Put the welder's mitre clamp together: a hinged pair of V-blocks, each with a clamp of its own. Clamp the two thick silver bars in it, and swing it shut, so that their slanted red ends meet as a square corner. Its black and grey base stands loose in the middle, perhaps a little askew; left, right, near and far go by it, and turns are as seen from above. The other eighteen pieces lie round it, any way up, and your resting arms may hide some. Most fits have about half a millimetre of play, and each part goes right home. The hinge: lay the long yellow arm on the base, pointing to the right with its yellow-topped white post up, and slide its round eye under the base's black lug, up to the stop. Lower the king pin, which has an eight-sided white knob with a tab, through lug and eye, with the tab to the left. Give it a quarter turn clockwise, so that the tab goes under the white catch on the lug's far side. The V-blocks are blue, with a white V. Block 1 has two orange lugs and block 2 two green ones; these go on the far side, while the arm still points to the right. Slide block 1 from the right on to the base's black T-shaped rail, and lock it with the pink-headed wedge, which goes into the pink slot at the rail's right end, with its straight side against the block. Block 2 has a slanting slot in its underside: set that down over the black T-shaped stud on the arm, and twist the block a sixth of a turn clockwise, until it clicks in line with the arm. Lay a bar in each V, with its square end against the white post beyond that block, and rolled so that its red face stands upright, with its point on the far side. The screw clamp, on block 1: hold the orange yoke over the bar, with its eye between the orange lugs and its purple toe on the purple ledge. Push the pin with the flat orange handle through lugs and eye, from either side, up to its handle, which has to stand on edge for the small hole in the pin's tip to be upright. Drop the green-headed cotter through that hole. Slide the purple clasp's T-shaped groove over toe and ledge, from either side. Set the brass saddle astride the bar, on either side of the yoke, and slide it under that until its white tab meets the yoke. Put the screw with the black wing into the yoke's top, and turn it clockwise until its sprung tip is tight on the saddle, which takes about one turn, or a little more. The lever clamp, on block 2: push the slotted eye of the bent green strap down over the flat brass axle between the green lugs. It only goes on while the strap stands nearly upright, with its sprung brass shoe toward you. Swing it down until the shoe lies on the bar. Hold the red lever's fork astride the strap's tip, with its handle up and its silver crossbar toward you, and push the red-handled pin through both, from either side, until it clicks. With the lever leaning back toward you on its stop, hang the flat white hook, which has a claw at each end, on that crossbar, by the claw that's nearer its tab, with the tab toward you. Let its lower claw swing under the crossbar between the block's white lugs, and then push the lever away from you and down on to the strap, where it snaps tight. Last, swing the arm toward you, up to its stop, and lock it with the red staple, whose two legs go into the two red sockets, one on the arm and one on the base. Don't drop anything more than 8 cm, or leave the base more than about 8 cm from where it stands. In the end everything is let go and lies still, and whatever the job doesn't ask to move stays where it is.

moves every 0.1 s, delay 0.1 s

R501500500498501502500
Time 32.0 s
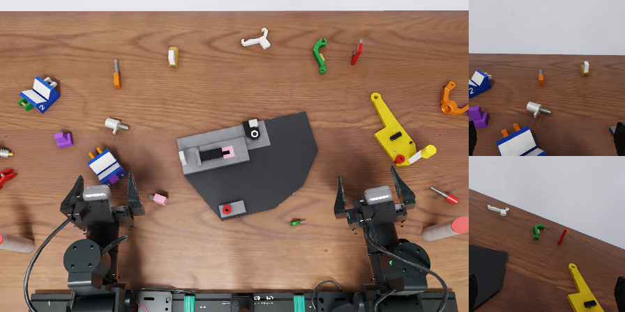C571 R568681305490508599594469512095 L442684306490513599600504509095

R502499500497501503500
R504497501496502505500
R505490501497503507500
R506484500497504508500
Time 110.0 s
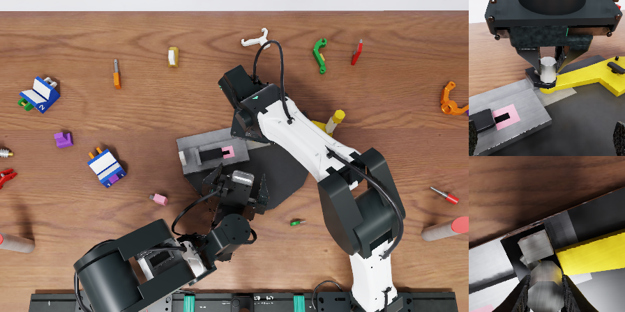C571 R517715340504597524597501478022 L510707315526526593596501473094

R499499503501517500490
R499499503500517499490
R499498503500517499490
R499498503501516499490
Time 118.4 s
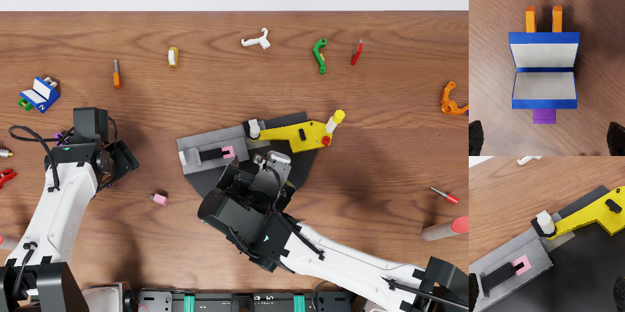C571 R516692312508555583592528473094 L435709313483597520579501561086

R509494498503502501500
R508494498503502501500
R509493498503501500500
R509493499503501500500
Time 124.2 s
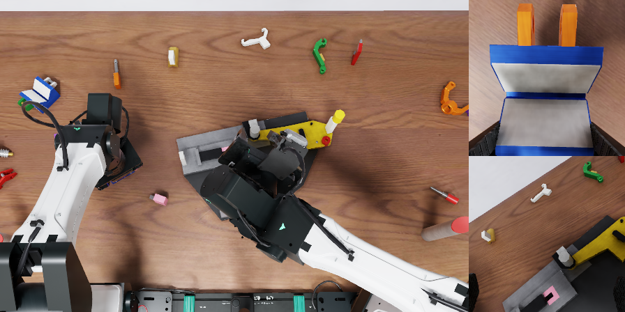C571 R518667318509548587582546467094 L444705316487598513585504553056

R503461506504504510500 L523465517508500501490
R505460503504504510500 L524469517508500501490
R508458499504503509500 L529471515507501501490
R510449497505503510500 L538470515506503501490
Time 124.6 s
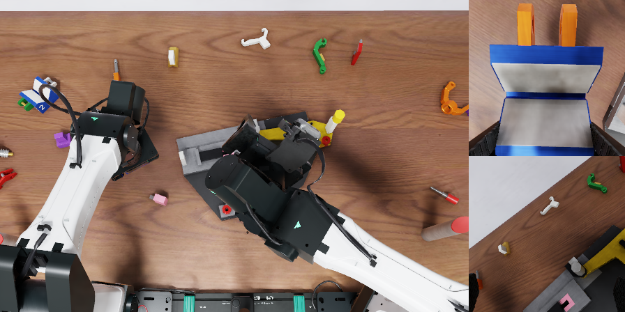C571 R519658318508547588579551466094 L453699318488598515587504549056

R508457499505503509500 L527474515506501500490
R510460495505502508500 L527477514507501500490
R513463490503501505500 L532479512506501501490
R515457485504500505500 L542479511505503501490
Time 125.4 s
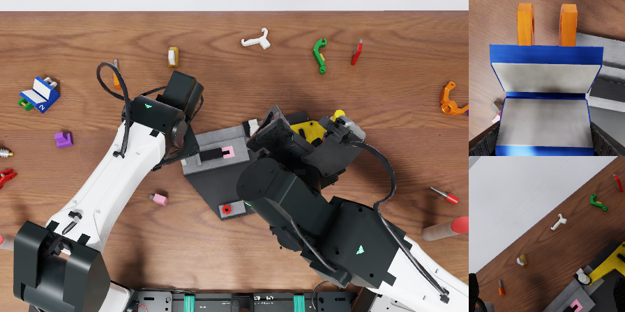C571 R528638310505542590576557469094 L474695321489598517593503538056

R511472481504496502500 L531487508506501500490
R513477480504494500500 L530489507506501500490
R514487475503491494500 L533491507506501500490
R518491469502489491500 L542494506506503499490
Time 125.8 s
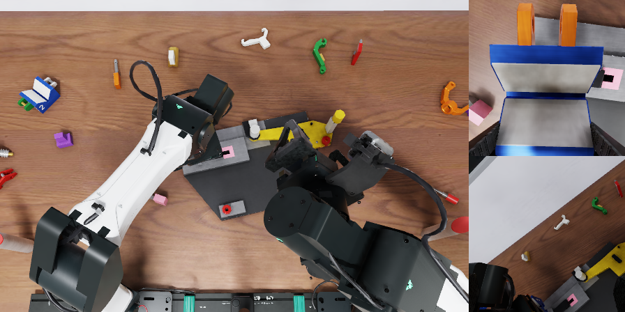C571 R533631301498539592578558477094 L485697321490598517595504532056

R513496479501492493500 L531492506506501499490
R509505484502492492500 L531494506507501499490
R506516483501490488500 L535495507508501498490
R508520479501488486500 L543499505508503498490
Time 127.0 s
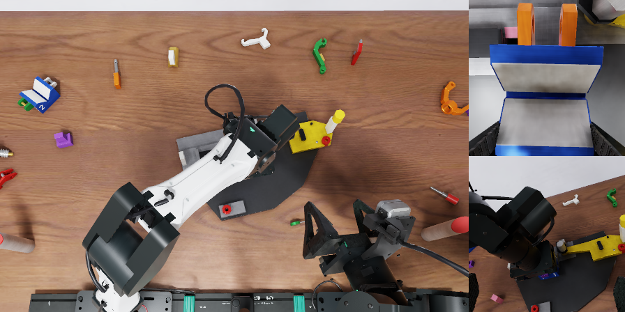C571 R542652283471533590590541514094 L511710318495598521598501520056

R491531493503493497500 L499494505504498501490
R490539492502492497500 L500493506504498501490
R493529495502495496500 L500491506504498501490
R493524496501496497500 L500491506504498501490
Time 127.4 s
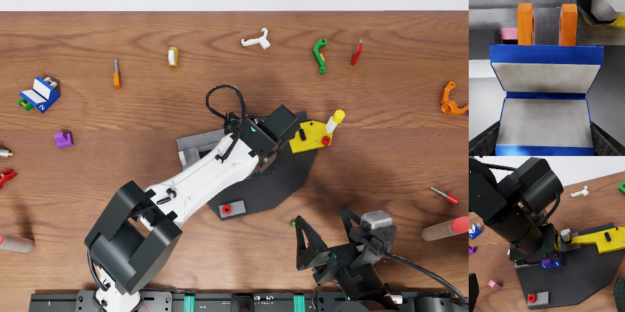C571 R539663281464531588589540522094 L510710318494598520598502520056

R492522496501496498500 L500491506504498501490
R493522495501496499500 L501491506505498500490
R494520496501496498500 L501490506505498500490
R495516497501497499500 L500490506505498500490
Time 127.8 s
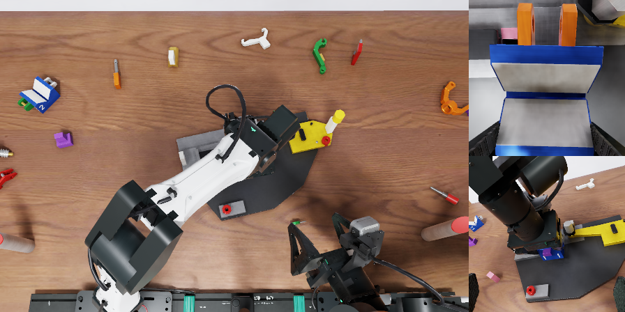C571 R537669279461530587587541525094 L510711318494598520598502520056

R496511498 L500490506505498500490
R496509497500498498500 L500490506505498501490
R496509497 L500490506505498501490
R496510498 L500490506505498500490
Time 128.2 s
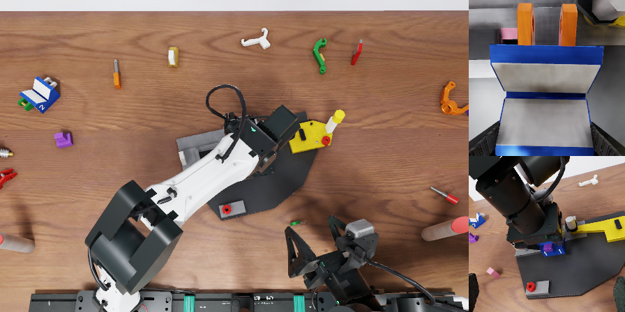C571 R537672279459529587587541527094 L510711318494598520598502520056

R496510498500499500500 L500490506504498500490
R497510498 L500491505504498500490
R497507498 L501491505504498500490
R498504499 L501490505504498500490
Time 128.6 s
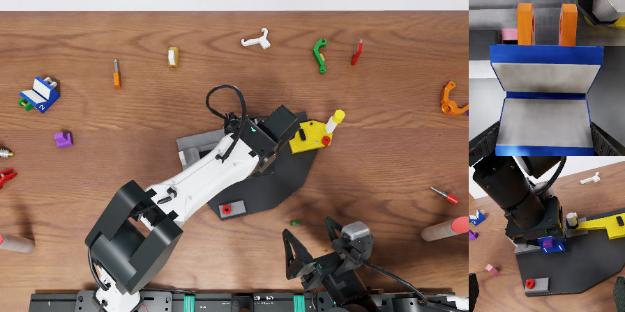C571 R536675279459529587587541528094 L510711318494598520598502520056

R498502499 L501490505504498500490
R498502499 L501491505504498500490
R498502499 L501491505504498500490
R498502499 L501490505504498500490
R498502499 L501490505504498500490
R498502499 L501490505504498500490
R498502499 L501490505504498500490
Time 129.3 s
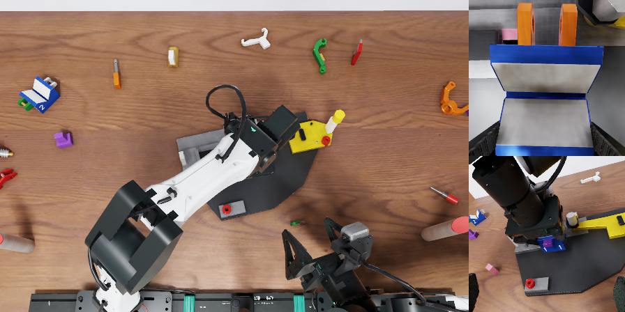C571 R536675278459529586587541528094 L510711318494598520598502520056

R499502499 L501490505504498500490
L501491506504498500490
L501491505504498500490
L502491505503499499490
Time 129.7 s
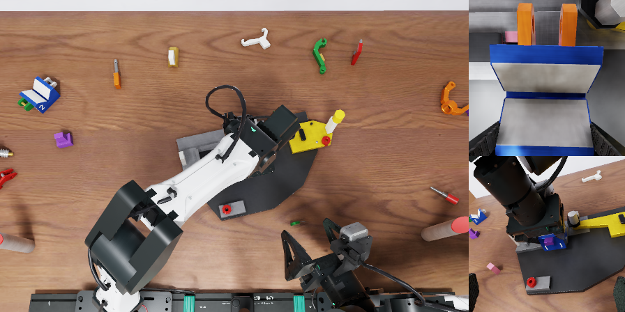C571 R536675278458529586586542528094 L510711318492597521598503521056

L502491504
L503492504
L503492504
L503491504
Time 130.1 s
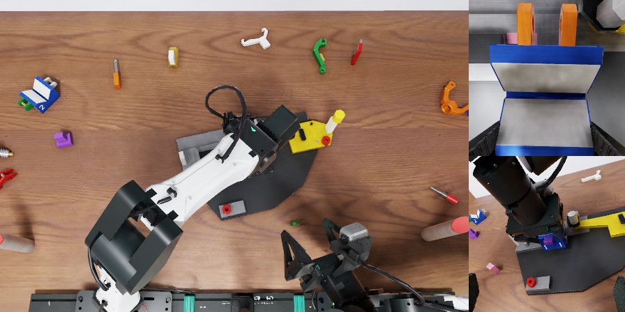C571 R536676278459529586587541528094 L510710319492597522598503522056

L503492503
L503492503
L501494506
L500497509
L499500511
L498503513
L496506513502499499490
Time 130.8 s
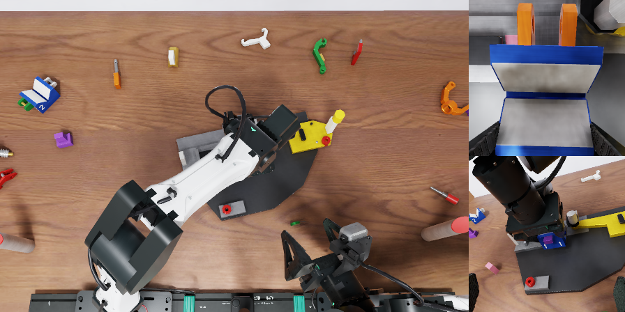C571 R536676278459529586587541528094 L510710320493597523598501522056

L494508511
L494508508
L494508506
L494508505
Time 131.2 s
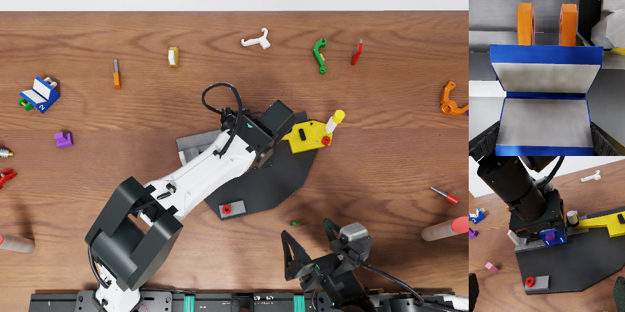C571 R536676278459529586587541528094 L509711322494597524597500524056

L493509505
L493509506
L493508506
L493509505
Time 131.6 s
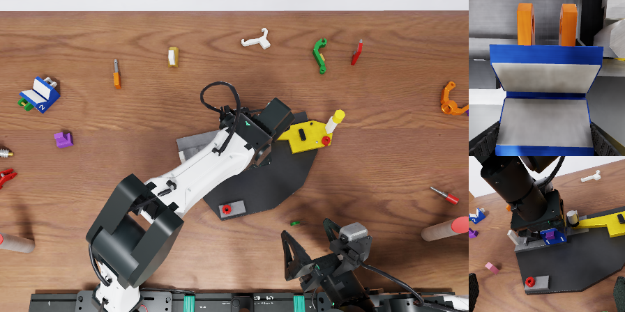C571 R536676278459529586587541528094 L509712324494597524597500524056

L494507503
L495506502
L495506501
L496506501
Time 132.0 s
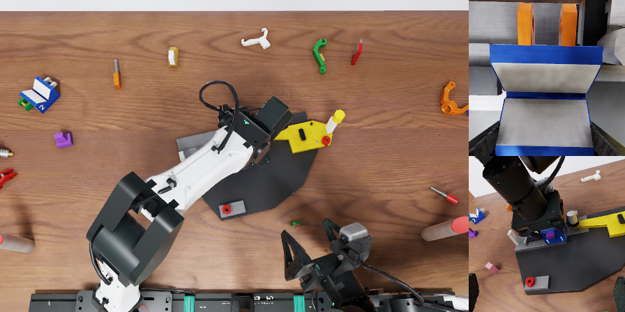C571 R536676278459529586587541528094 L508713325494597524597500523056

L496506501
L496506501
L496506501
L496505501
L496505500
L497503500
L498502500
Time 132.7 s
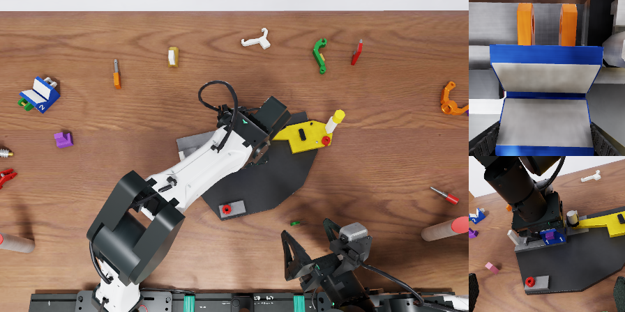C571 R536676278459529586587541528094 L507714325494597524597501523056

hold
L499502500
L499502500
L498502500
L498502500
L497502500
L498501500
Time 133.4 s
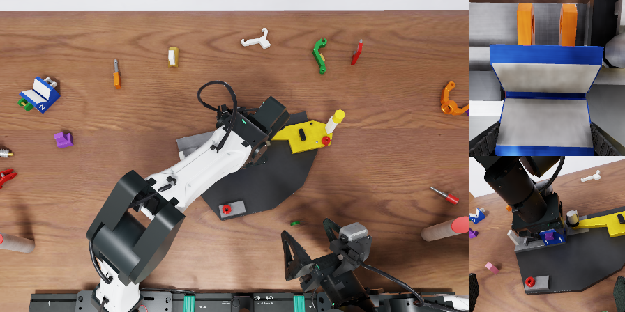C571 R536676278459529586587541528094 L507714325493597524597501523056

L498501500
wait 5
L497500500
L498500500
L498500500
L498500500
L498500500
L498500500
L498500500
L498500499
hold
hold
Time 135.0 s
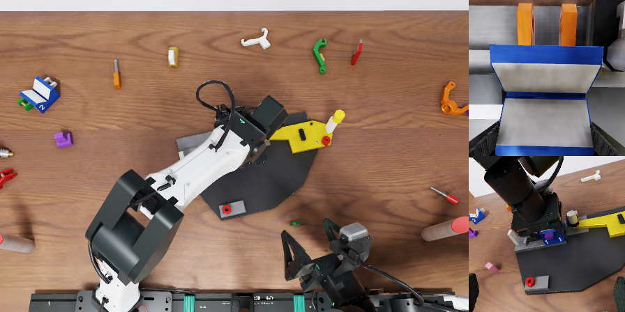C571 R536676278459529586587541528094 L506715326494597524597501523056

hold
L499499499
L499499499
L498499499
L497498499
L497499499
L497499498
L498499498
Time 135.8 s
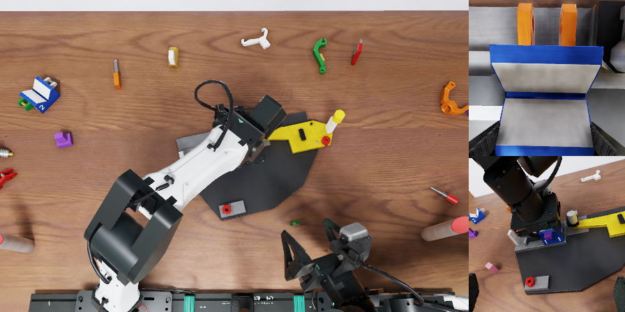C571 R536676278459529586587541528094 L506715326494597524597501523056

L497499498
L497499498
L496499497
L496499498
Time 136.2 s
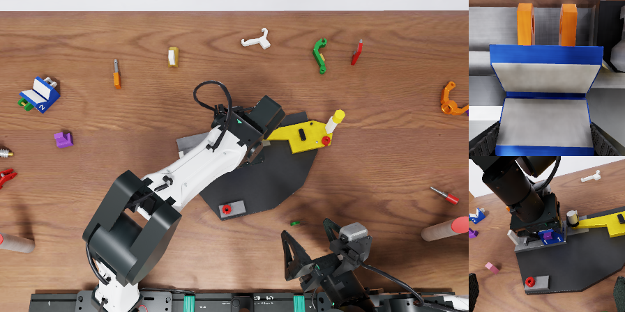C571 R536676278459529586587541528094 L506714326495597524597500522056

L496499498
L497499498
L497499498
L497499498
L497499498
L497499498
L497499498
L498499499
L498499500
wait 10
L501499498499500500490
L503499496499501499490
L504498497
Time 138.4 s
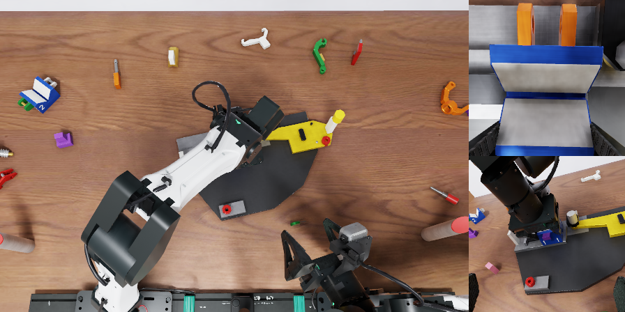C571 R536676278459529586587541528094 L504715325493597524597501523056

L506498497
L507497497
L507496497
L506498497
L505501498499501499490
L505501498
L505501498
L505501498
L505501498
L505501498
L505501498
L505501498
L505501498
L505501498
L505500498
L505501498
L505500499
L504500499
L505500499
L505500498
L505500499
L504501499
L505500499
L505500498
L505500499
L505500499
L505500498
L505500499
L505500499
L505500499
L502501499
L498501499500500500490
L495502499500499501490
L495502499
L492502499500499502490
L489503499500499503490
L486503499500498504490
L486503499500498504490
L483504499500497504490
L480504499500497505490
L478505500501497506490
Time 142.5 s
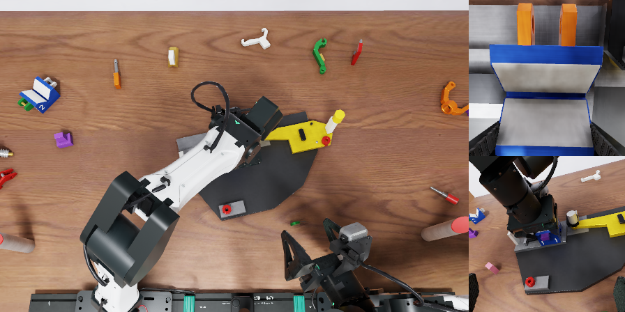C571 R536676278459529586587541528094 L503715325493597524597502523056

L479505500501497506490
L477505499500497506490
L476505499500497506490
L474505499500497506490
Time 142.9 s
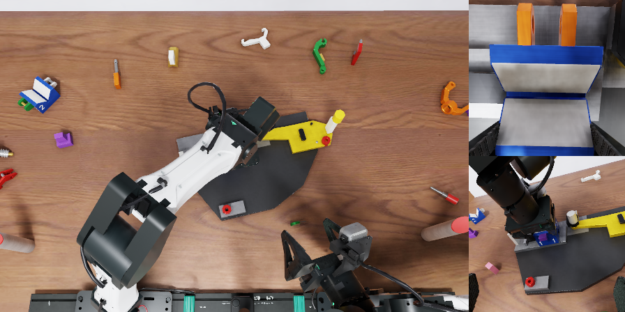C571 R536676278459529586587541528094 L502715324493597524597502524056

L475505498500498506490
L475505498500498506490
L474505498500498506490
L473505498500498506490
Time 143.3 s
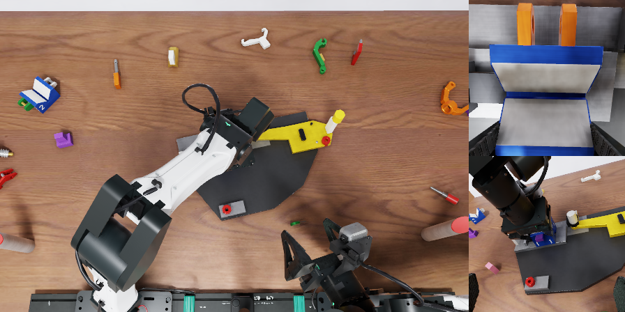C571 R536676278459529586587541528094 L499715324493597524597502524056

L475505498500498506490
L475505498500498506490
L475504498500498506490
L473505498500498506490
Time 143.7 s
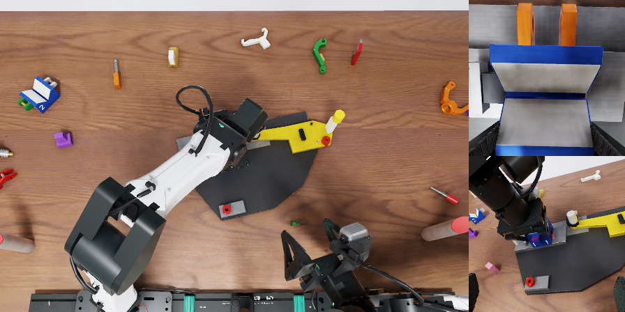C571 R536676278459529586587541528094 L497715323493597524597502524056

L475505498500498506490
L474504498500497506490
L474504498500497506490
L473504497500498506490
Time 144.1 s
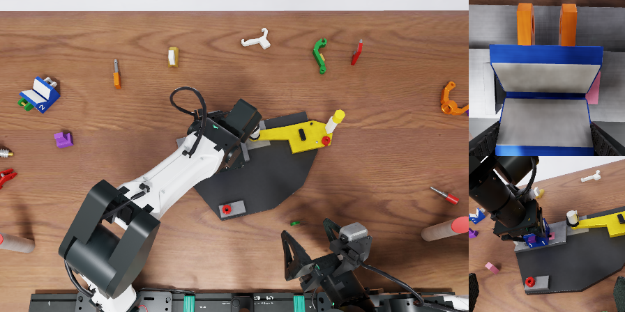C571 R536676278459529586587541528094 L494715323493597524597501524056

L475504498501498506490
L478504498501498506490
L481504499500498506490
L481504500500497506490
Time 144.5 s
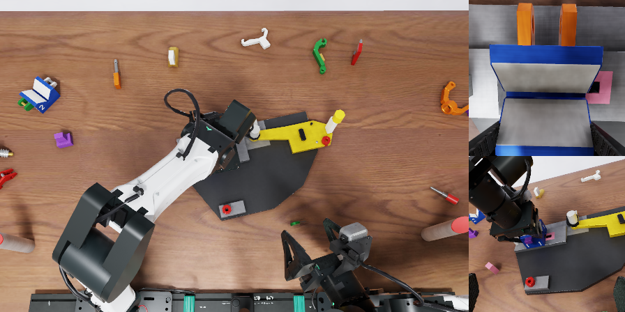C571 R536676278459529586587541528094 L493715322493597524597501523056

L481504500500497506490
L482504500500497506490
L481504500500497506490
L481504500500497506490
L482504500500497506490
L488503501500498504490
L495501501500499501490
L495501501501499502525
L494501501500499502525
L495501501500499502520
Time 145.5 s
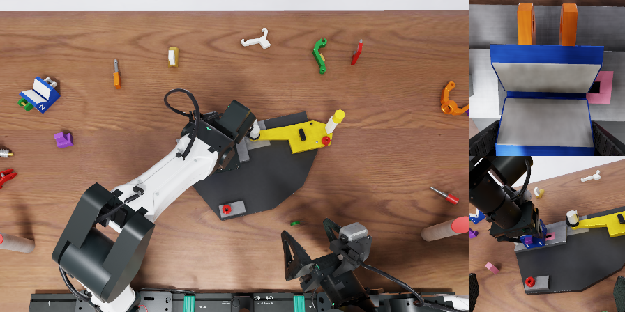C571 R536676278459529586587541528094 L492715322492597523597502523079

L496501502
L497501503
L497501503
L499494502501500500500
L501487500
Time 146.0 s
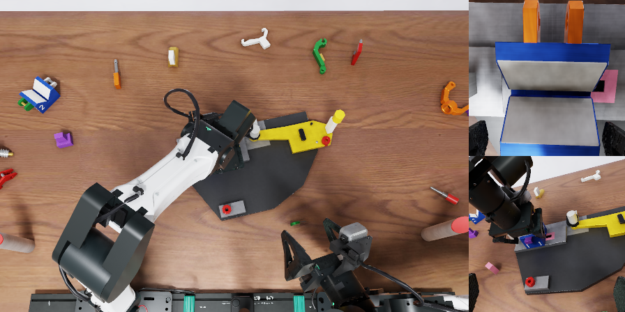C571 R536676278459529586587541528094 L492715321491597522597503523079

L503475497502498498500
L507463498504496496500
L503459496505489496500
L496462494506482497500
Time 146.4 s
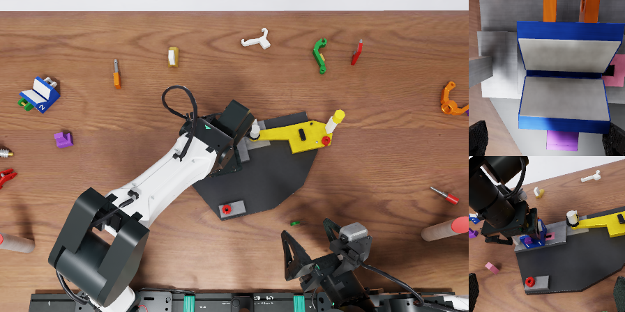C571 R536676278459529586587541528094 L490709317490598518596505526079

L490472492506477499500
L490479493506474499500
L489485493506473499500
L487489493507473500500
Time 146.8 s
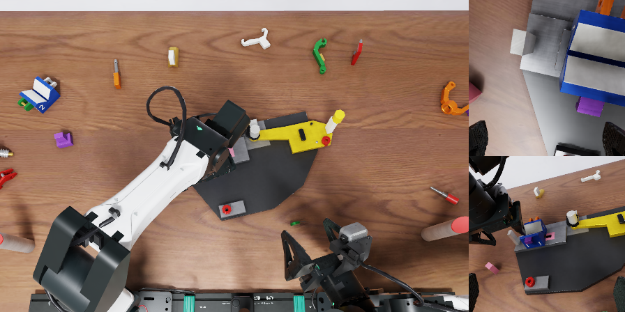C571 R536676278459529586587541528094 L485703313484597516588507547079

L485496492506472501494
L481503490505472502494
L479509489505471502487
L479511489505471503490
